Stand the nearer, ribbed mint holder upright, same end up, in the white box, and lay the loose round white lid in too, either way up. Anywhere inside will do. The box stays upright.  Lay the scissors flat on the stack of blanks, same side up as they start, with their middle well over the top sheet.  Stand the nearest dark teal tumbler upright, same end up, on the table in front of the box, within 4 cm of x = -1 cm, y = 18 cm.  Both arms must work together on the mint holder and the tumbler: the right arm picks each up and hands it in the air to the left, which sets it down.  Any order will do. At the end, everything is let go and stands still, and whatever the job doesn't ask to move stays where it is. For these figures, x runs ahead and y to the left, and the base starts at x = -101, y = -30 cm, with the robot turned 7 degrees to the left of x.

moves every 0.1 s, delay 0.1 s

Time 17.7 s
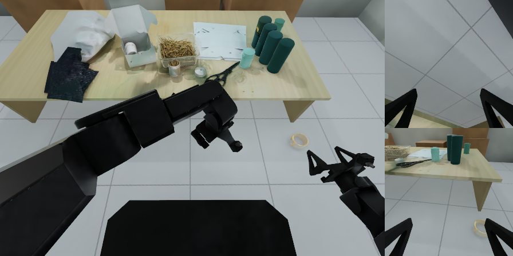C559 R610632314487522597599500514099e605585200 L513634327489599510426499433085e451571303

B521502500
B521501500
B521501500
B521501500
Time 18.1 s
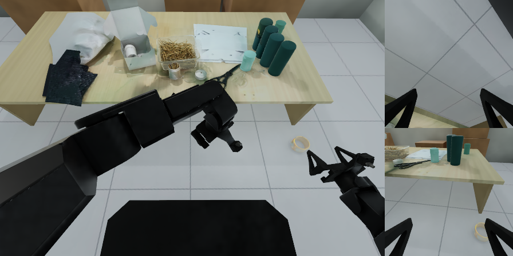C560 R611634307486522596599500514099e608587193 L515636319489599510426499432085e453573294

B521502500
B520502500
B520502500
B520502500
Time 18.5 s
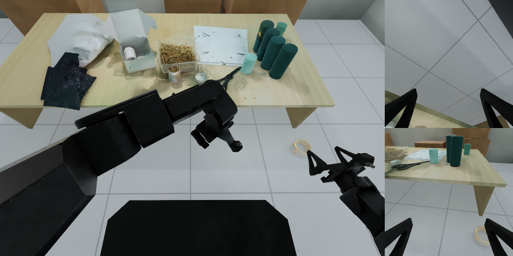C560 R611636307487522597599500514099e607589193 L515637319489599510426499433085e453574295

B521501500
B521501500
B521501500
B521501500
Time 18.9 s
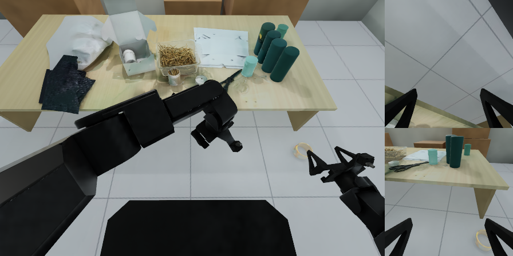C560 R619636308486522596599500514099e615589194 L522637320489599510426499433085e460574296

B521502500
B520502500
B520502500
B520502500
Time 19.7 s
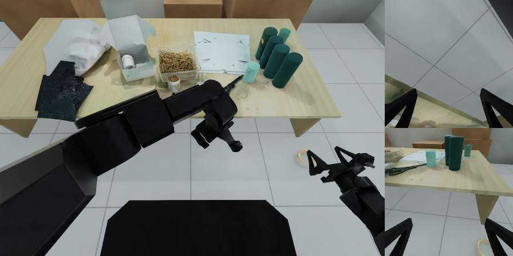C560 R613636308485522596599500515099e610589194 L516637320489599510427499432085e455574295

B521502500
B521502500
B521502500
B520501500
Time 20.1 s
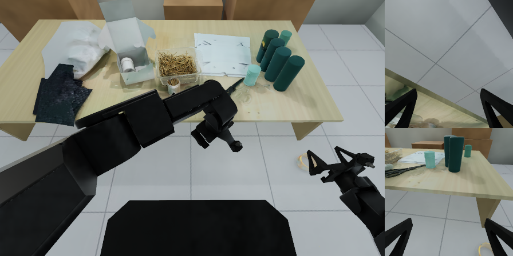C560 R611638308486522596599500515099e608591194 L515639320489599510427499432085e453576295

B520501500
B520501500
B520502500
B521502500
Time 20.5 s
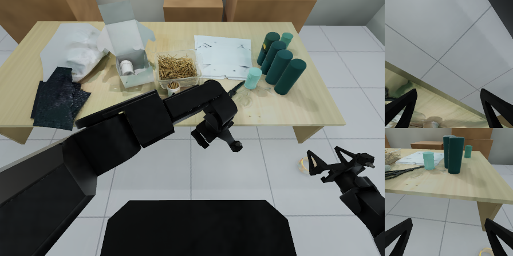C560 R613631308486522597599500514099e608584194 L516632321489599510426499433085e454569296

B521502500
B521502500
B521501500
B521501500
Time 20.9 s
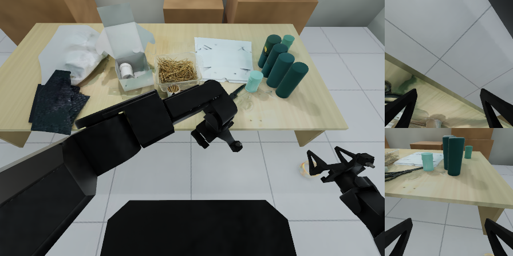C560 R611634309486522596599500514099e607587195 L514636321489599510426499432085e453573296

B520501500
B520502500
B520502500
B520502500
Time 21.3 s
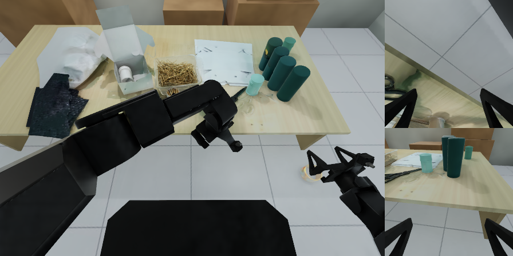C561 R614636306486522596599500514099e610589192 L517638318489599510426499432085e456575293

B521502500
B521501500
B521501500
B521501500
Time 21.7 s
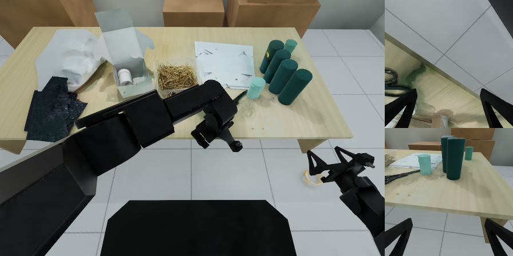C559 R612638307486522596599500514099e608591193 L516639319489599510426499433085e454576294

B521502500
B521502500
B520502500
B520502500
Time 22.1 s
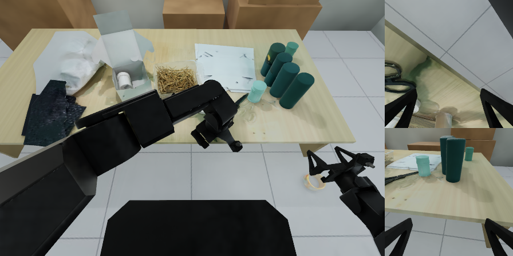C560 R613639309486522596599500514099e609592195 L516640321489599510426499432085e455577297

B520501500
B520501500
B521501500
B521501500
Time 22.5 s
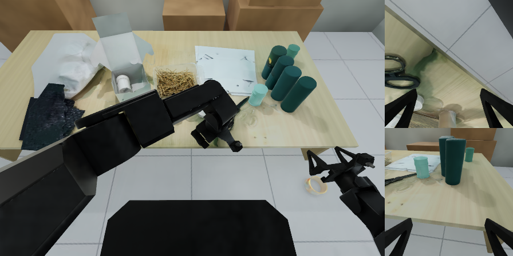C560 R608636309487522597599500514099e604589195 L512637321490599510426499433085e450575297

B521502500
B521502500
B521502500
B521502500
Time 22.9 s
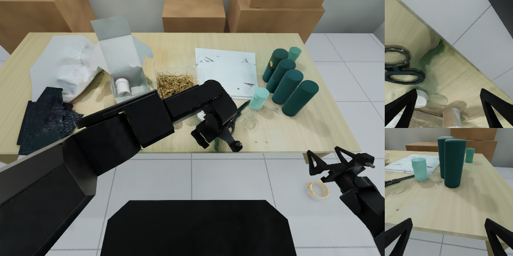C560 R610631308487522597599500514099e605584195 L513632321490599510426499433085e452570297

B520501500
B520501500
B520501500
B520502500
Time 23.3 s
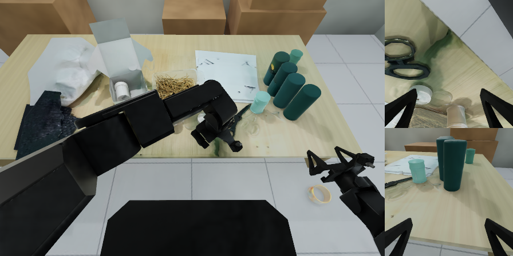C561 R609636310486522597599500514099e605589197 L512637323489599510426499433085e451575299

B521502500
B521502500
B521502500
B521501500
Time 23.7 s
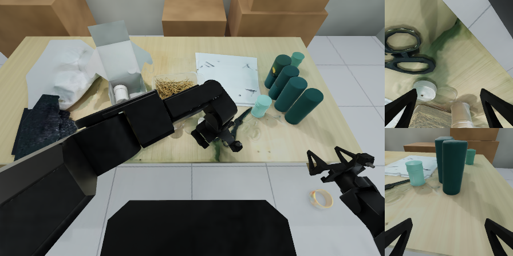C560 R611636309485522596599500515099e608589195 L514638321489599510427499432085e453575296

B521501500
B521501500
B520502500
B520502500
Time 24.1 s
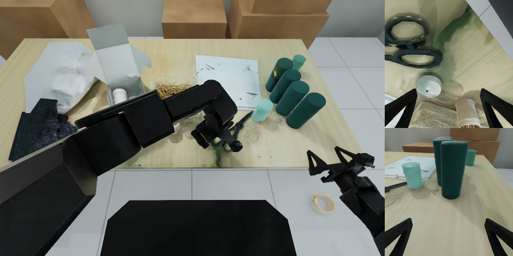C560 R609634306487522597599500513099e604588192 L513636320490599510425499433085e451573296

B520502500
B520502500
B521501500
B521501500
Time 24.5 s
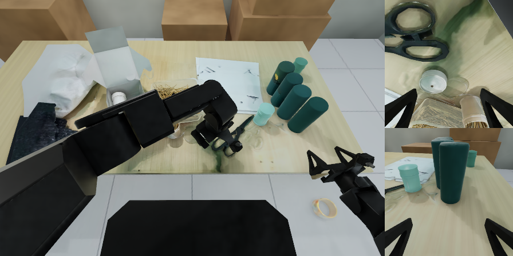C560 R612635308486522596599500514099e608588194 L515637321489599510426499432085e454574296

B521501500
B521501500
B521502500
B521502500
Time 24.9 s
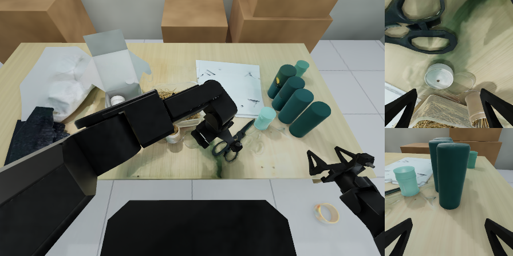C560 R606636306486522597599500514099e602589192 L510638319489599510426499433085e448575294

B520502500
B520502500
B520501500
B515501499
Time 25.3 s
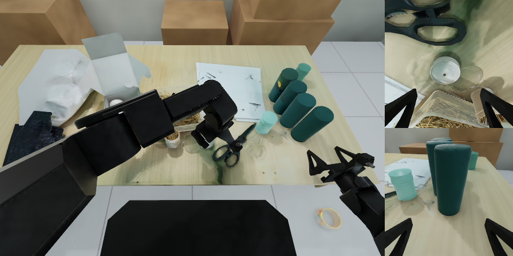C560 R610638311487522597599500514099e605591197 L513640324490599510426499433085e451577299

B511501500
B506501500
hold
hold
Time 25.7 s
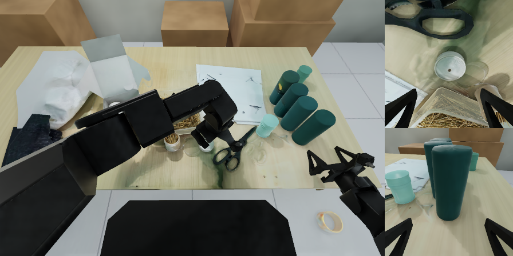C561 R614637305487522597599500513099e609591192 L518639319490599510426499433085e456576295

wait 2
R500500504 L501506499
R499500508 L501512498
R497501519 L500522496
R496499530 L501530494e506494505
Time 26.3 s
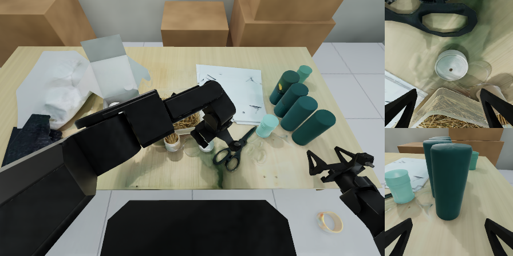C561 R615638306487523596599500513099e609591193 L517641320490599512426500433085e456576295

R494498535 L502530490e509491507
R494500534 L494525498500503504500
R494502530 L497512507
R495501529 L500507503
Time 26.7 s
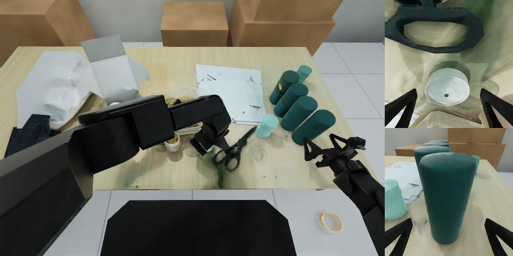C561 R614637319487522597599500513099e609594202 L516652318490599509427499432085e458575296

R495502521 L504504499
R495503515 L504502498
R496504506 L503501499e504495504
R495503503 L503500499e504495504
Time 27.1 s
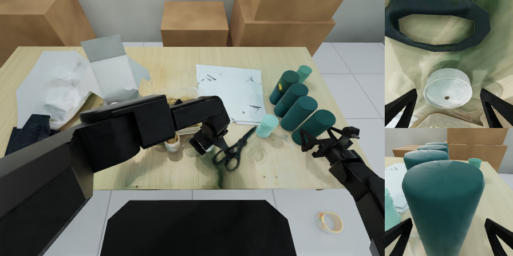C561 R614636326488522597599500513099e610596209 L516654319490599509427499432085e459574296

R496502503 L502499499
R496501503 L503499499
R496502502 L503500498
R495501503 L503500498
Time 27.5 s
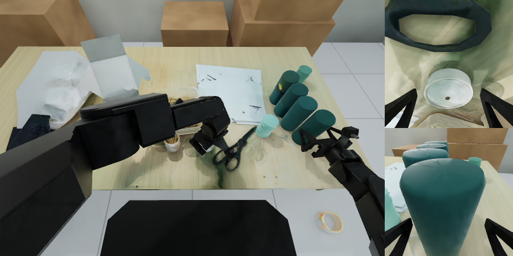C561 R614637326488522597599500513099e609596209 L516654319489599509427499432085e459573297

R495501503 L503500498
R495501503 L503500498
R495501503 L503500498
R495501503 L503500498
R497501502 L503500498
L502500499
hold
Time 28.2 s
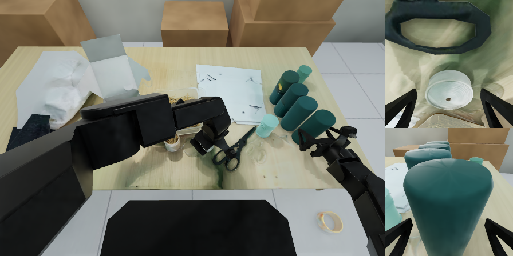C561 R613637326487522597599500513099e609596209 L517654318490599509426499433085e459573297

hold
hold
R499500501500500500460 L500500500500500500462
R499500501500500500460 L500500500500500500462
R500500500500500500469 L500500500500500500477
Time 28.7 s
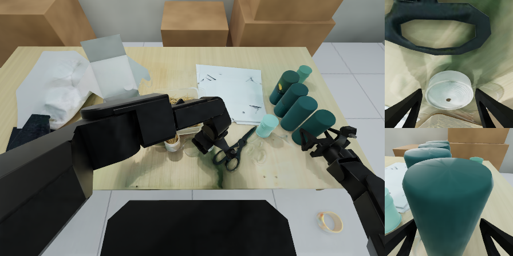C561 R613637326487522597599500513075e609596209 L517654318490599510426499433064e460573297

R500500500500500500490 L500500500500500500492
R500500500500500500490 L500500500500500500492
R500500500500500500490 L500500500500500500492
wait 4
L500494499
L501487499
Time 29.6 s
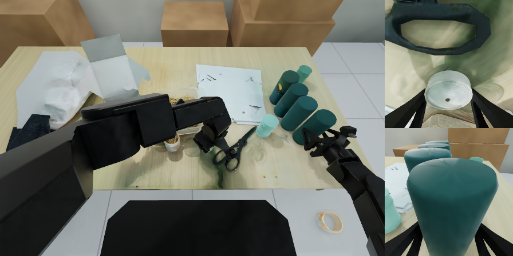C561 R613637326487522597599500513065e609596209 L517654318489599509426498432057e459573297

L503470499501499498490
L503455498501497497490
L492450504504490494490e465489506
L476452511506483494490e452481508
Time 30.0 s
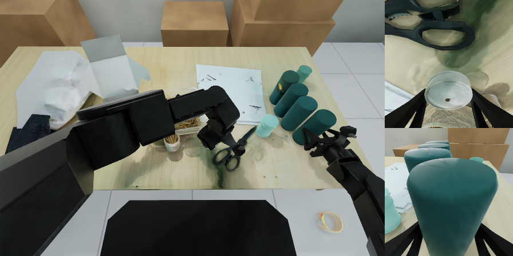C561 R613637326487522597599500513065e609596209 L520640316491599508430499429057e455573297

L451462525509482496490
L446475528508481493490
L440485529507479493490e437485490
L438491528506478493490e441483487
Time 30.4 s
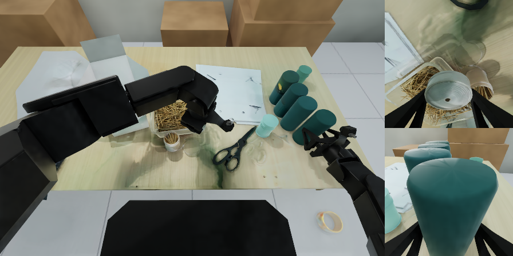C561 R613637326487522597599500513065e609596209 L505627325497599515454512412057e435567297

L434491531507480496490
L436487534508479494490
L437489532508478494490
L435492529507478495490
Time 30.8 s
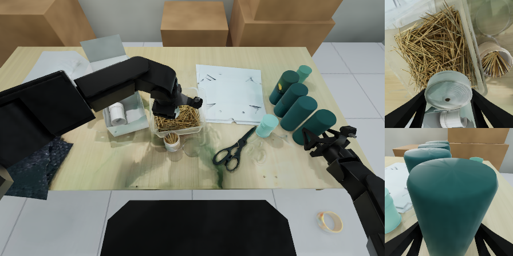C561 R613637326487522597599500513065e609596209 L481623338500597523484523404057e416562291

L433500523505478494490
L430505522505477494490
L428511518505477496490
L431514513504479497490
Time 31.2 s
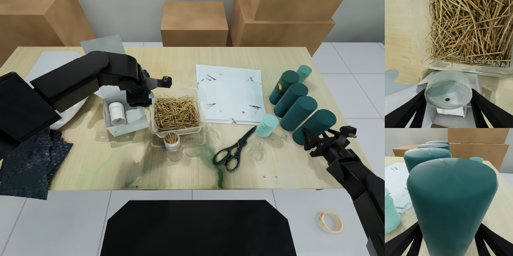C561 R613637326487522597599500513065e609596209 L460622349503595532516531406057e403560283

L449512506502485498490
L462509504501490500490
L479504502501495501490
L486502500501497502490
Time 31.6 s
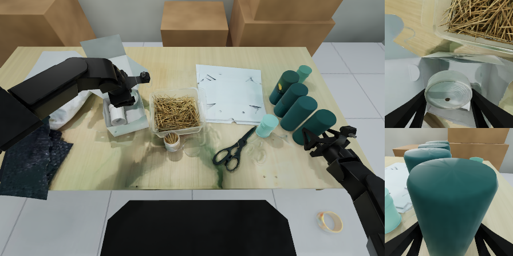C561 R613637326487522597599500513065e609596209 L445625352502594535533533411057e397560277

L488502499
L489502498
L489501498
L489501498
L489501499
L489501499
L489501499
L489501498
L489501498
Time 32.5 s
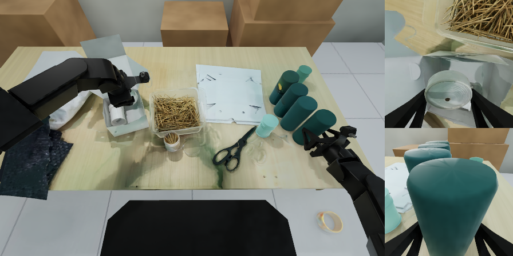C561 R613637326487522597599500513065e609596209 L444626352501593536533533412057e397560277

L492501498
L494500499
L494500499
L495500499
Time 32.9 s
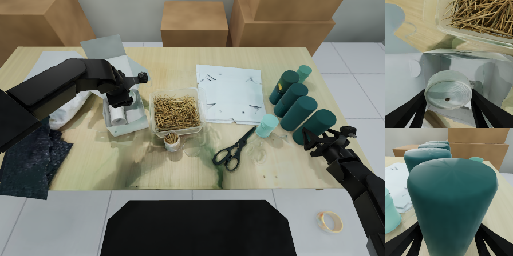C561 R613637326487522597599500513065e609596209 L443626352500593536534533412057e397560277

L497500499
hold
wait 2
R500495500 L500505501
R500489500 L500510502
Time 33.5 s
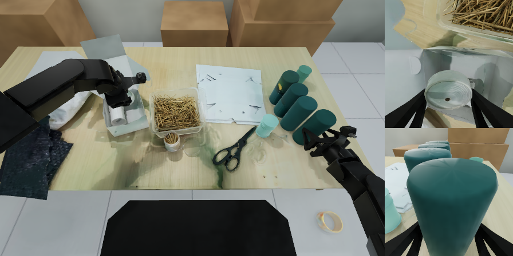C561 R613637326487522597599500513065e609596209 L442626352499593536534534412057e396560276

R497479486500495500490 L501522504
R495467474502491500490 L501533506
R478473465501486499490 L504538504497499500490
R462478468501482498490 L508538504497499500490
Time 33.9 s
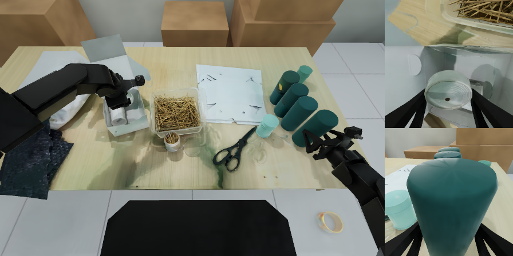C561 R608631320478523595598502522065e611594204 L439632355499593538534536413057e398562277

R444481478501480499490 L506532506
R439483483501479499490 L504529506
R437484485501480500490 L503526506
R439487484501481499490 L504523506
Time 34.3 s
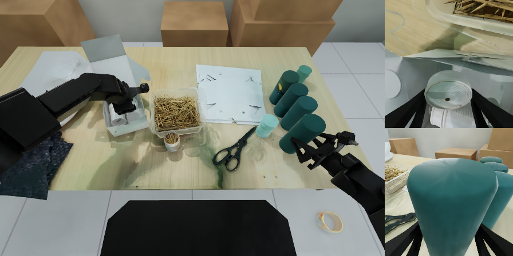C561 R587624313455522586589502546065e613590198 L440643357499593537535535413057e403565280

R438488483501480500490 L505516505
R437488483500480500490 L505511503
R438486485501481500490 L505506503
R437481489503480501490 L506504502
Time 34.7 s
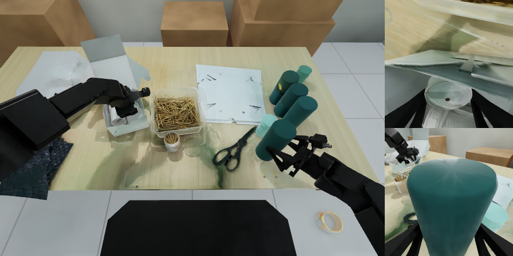C561 R563622305433524571573502568065e613591201 L439649358498593536536534413057e406567282

R437480492503480501490 L508502502
R436483492502481501490 L509501502
R434483497502481502490 L509502501500501499514
R434483500502480502490 L510502500500501499511
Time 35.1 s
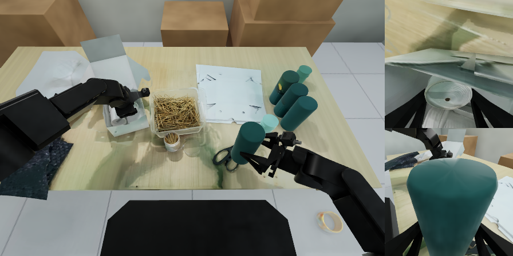C561 R539618301417526550552501586065e611594211 L439649358498593536536534413058e407567282

R440484508503482502490 L509502500499501500507
R446488512501484502490 L509501501
R462494510499489502490 L510501501
R476496507500493502490 L510501501
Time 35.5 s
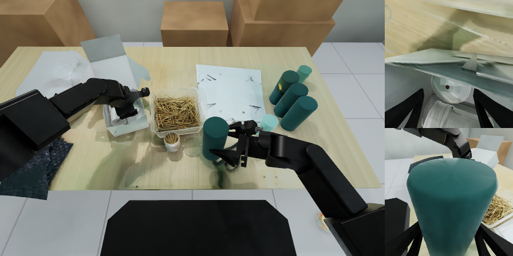C561 R516614303407524528529500596065e604600227 L439649358498593536536534413067e406567282

R490500502 L511494500
R496499502 L510488498
R498498501 L512470495501502498500
R498497501 L507456493
